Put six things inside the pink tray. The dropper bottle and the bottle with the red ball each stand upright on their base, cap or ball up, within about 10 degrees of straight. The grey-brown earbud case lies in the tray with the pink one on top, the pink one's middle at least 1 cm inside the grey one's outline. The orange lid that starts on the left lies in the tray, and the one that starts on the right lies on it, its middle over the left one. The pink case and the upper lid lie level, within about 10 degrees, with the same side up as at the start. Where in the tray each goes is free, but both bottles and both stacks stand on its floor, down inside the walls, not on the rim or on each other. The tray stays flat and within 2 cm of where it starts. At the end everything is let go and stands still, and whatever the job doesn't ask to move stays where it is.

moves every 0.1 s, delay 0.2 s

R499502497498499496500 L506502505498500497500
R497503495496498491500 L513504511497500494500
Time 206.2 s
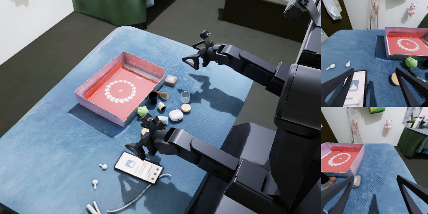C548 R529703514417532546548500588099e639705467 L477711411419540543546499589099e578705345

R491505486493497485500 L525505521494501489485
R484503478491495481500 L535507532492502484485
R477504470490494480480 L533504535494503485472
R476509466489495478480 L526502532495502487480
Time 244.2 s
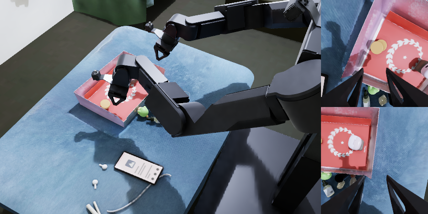C548 R500702506470594514544501590050e584654524 L462713454484599502510500600053e509666391

L515479483494502492500
L532482484497501482500
L540489481496503485500
L548496481498502484500
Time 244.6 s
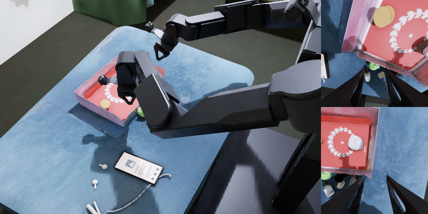C548 R500702506470594514544501590050e584654524 L476709450510599500507499600048e499654385

L543510487500502489500
L530520492500502497500
L522522498e504512497
L513517500e502504500
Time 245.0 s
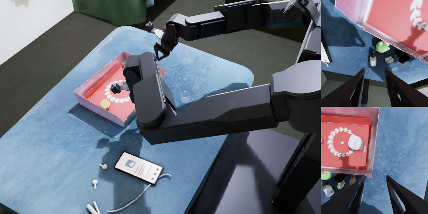C548 R500702506470594514544501590050e584654524 L491712443525597498508501600048e496649379

L499502501
L498497502
L499496502
L499496502
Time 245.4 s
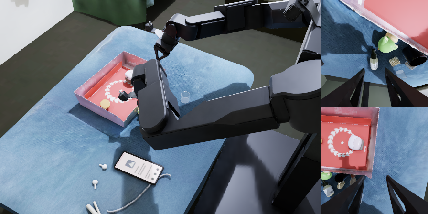C548 R500702506470594514544501590050e584654524 L494717443525597498508500600048e497652379

L499496502
L499496502
L498497502
L499498501
hold
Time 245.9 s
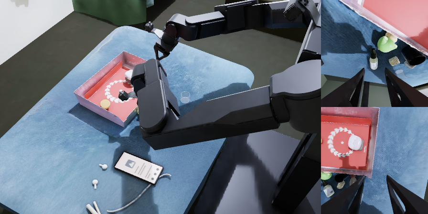C548 R500702506470594514544501590050e584654524 L494717443525597498508500600048e497652379

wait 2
L503510502
L507520503
L511529501
L515534500
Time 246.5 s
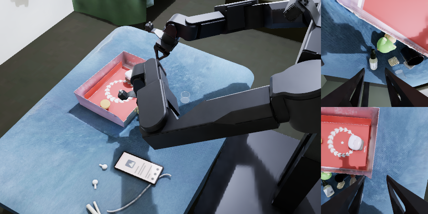C548 R500702506470594514544501590050e584654524 L493718443523597498508500600048e498653379

L511526501e507513503
L506517502e504506503
L501507499
L499504497
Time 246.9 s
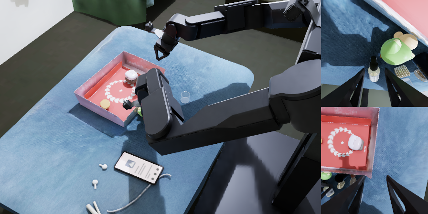C548 R500702506470594514544501590050e584654524 L498729442527596499507500600048e500659379

L499503497
L501502499
L500502499
L499502499
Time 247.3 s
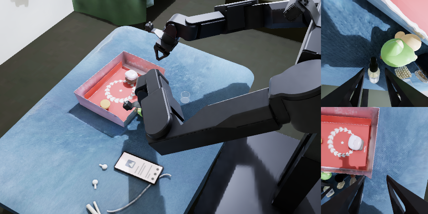C548 R500702506470594514544501590050e584654524 L498729442527596499508499600048e500659379

L499502499
L500502499
L501502499
L501502499
L501502499
hold
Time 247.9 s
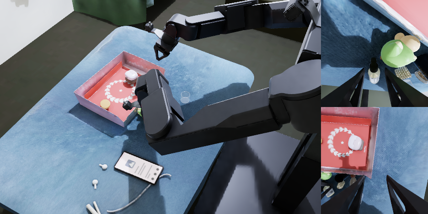C548 R500702506470594514544501590050e584654524 L497729442526597498508500600048e500659379

hold
hold
hold
L500500500500500501477
L500500500500500500477
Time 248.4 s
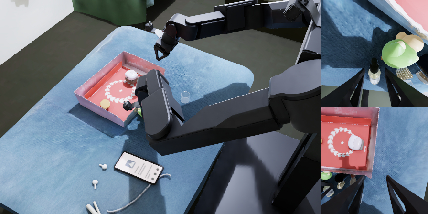C548 R500702506470594514544501590050e584654524 L498729442526597498508500600048e501659379

L501500500500500500480
L501499500500500500489
L498489496501501502490
L494479492502502504491
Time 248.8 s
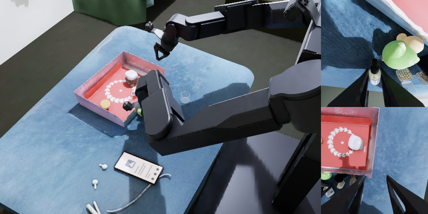C548 R500702506470594514544501590050e584654524 L497729442525597498508500600026e500659377

L485467499507505513490
L478458510511508522490
L481457530514512525490
L480461542515513528490
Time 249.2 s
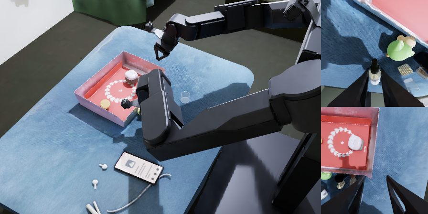C548 R500702506470594514544501590050e584654524 L492721439509600503513496599026e499657373

L472470544515512528490
L469475548515513527490
L465483547513511526490
L462492545512509526490
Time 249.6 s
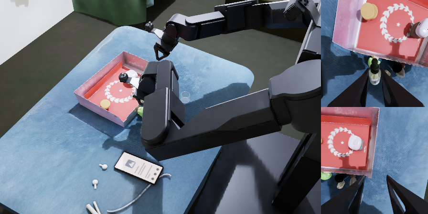C548 R500702506470594514544501590050e584654524 L479708456468591526536487592026e499657374

L461501542511508525490
L462507540511508525490
L464512535510507524490
L467517529508505521490
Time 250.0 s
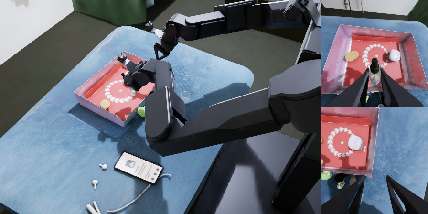C548 R500702506470594514544501590050e584654524 L463704476441563551558489581026e502660380

L473523521506504517490
L476526517504503515490e516511528
L482528508502501510490e515510524
L489532502501498503490
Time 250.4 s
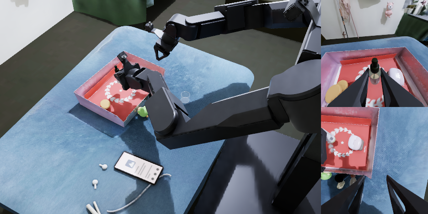C548 R500702506470594514544501590050e584654524 L454709488433535565569499572026e506665388

L493524499
L495517499498497499490
L498506501
L500500503
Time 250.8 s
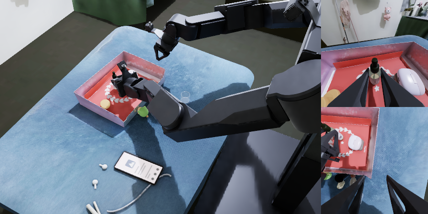C548 R500702506470594514544501590050e584654524 L451719487431534564568501573026e510667394

L500499503
L500499503
L500499503
L500499502
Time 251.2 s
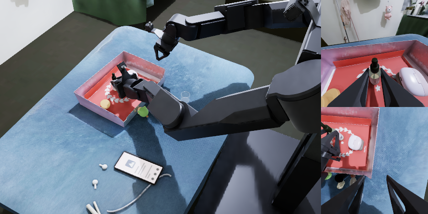C548 R500702506470594514544501590050e584654524 L451720488431533564568501573026e511667395

L500498502
L500499502
L501499502
hold
hold
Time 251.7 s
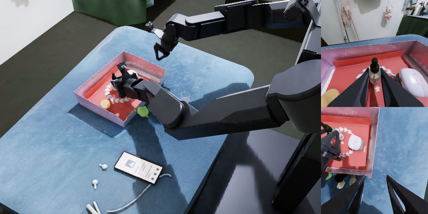C548 R500702506470594514544501590050e584654524 L451720488430533564568501574026e511667396

hold
L501499501501501500534
L500499501501501500534
L499499499500500501523
L499500499500500500505
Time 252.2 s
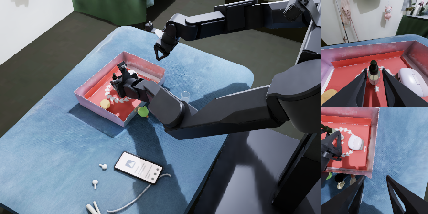C548 R500702506470594514544501590050e584654524 L451720488431533564568500573054e511667396

R502503491e496494501 L500494492
R505506483e495496499 L499488484
R510509465 L504472473
R511511452500499501500 L508467462
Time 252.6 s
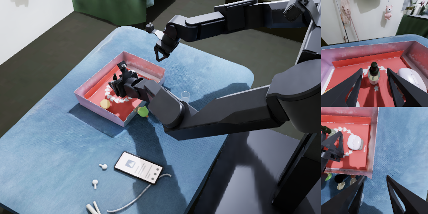C548 R502704504471595515546500589050e583654524 L451716487431533564568499573058e509667390

R513517436498497500500 L505465457502503502500
R514524423497495499500 L497467456503504502500
R511520433498496500500 L483480446
R509516446498497500500 L470490435
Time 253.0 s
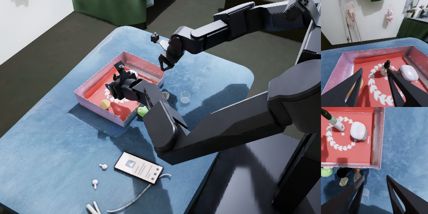C548 R507709488471594518549499587050e580658519 L451705471431533565568500573058e504666370

R505512464499497501500 L465500431e502495445
R502511474499497501500 L463503430498497500500e505496450
R500506484 L469506439499497500500
R499502488 L473506447
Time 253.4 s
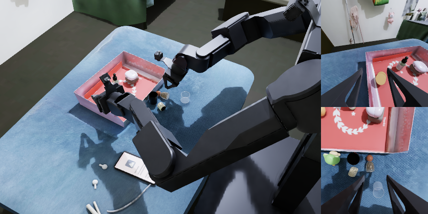C548 R510715476470594517548500588050e576664513 L439702447432532566569499572058e503662351

R498499491 L479507457499497500500
R498500491 L485508467498497500500
R498500491 L494506482
R498500491e495498497 L496504490
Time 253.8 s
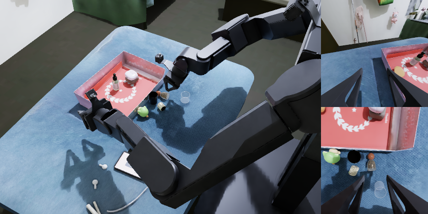C548 R510715475470594516548500588050e576665512 L432703433431532565569500572058e503660341

R499500492 L497503492
R500499495 L497503492
R499498498 L497503492
R498498499 L497503492
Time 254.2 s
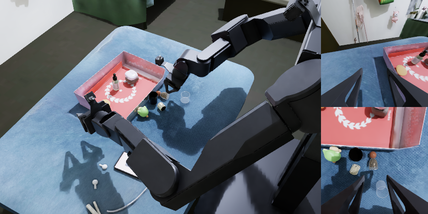C548 R510716473471594516547500588050e576665511 L432704432431533565569500572058e504660340

R499498499 L497502492
L498501495
L499500498
hold
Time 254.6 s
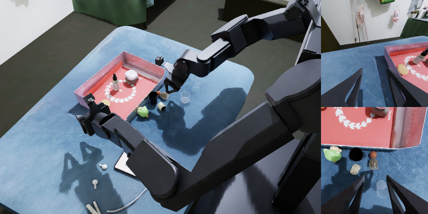C548 R510716473470594516547500588050e576665511 L431704430431533564568501573058e504660340

hold
hold
hold
hold
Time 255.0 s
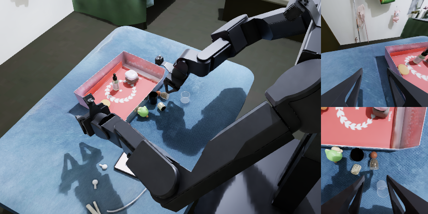C548 R510716472470594516547500588050e576664512 L431704430431533564568500573058e504661339

R506497507 L510501505
R512493515 L520501511
R524486533 L544501526500502499500
R535483552 L560500539500503498500
R542479561 L573500549497503492500
R542475557 L581503555494502486500
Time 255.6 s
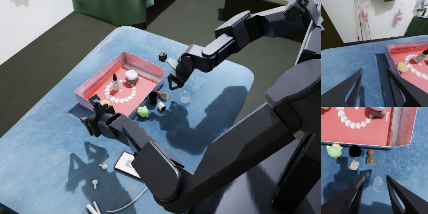C548 R517712480470594515546501589050e583661519 L439706431427535558562502578058e506664341

R542474555 L582497558493501483500e504520543
R543475555 L579497553490499481500e502516553
R539479549 L577499552490497479493
R536486542 L574498551489497479493
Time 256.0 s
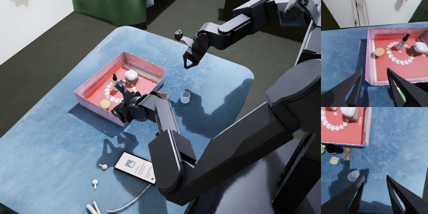C548 R532701501469594514545501589050e604652533 L467711445436564543555498584058e507669354

R527494527 L566491551488496481500
R520498522 L563494549487496482500
R512501512 L552500541489497487500
R509502509e507492503 L543505532491498490500e513492554
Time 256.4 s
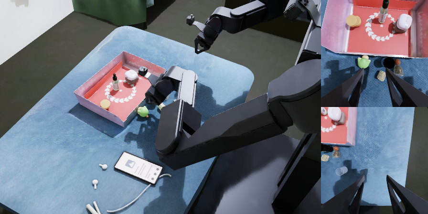C548 R541696512468594515545501589050e618646539 L497713462461589523545497589051e507669380

R507502506e504492503 L528508520495499494500e514500532
R507501508 L512507514
R505499509 L507504507
R505500508 L506504503
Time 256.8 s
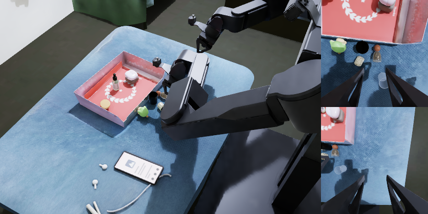C548 R542697512469594514545502589050e620645539 L508715471470594515542499591051e510666396

R504500506 L505499504
R502500503 L505499504
R501500502 L505499504
L505499504
